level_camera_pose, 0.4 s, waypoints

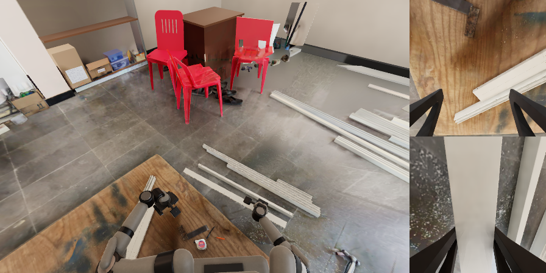R 329 1247 523, 10 97 22, 53 -24 82, 40. L -239 1048 459, -1 100 -2, -71 -3 -70, 81. Camera 1340, -2 71 70, 100 3 0
R582812381510597522553476582040 L440762365499600498429497430081

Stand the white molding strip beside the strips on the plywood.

R575803380520587544542452577000 L455762372498600495437495422074
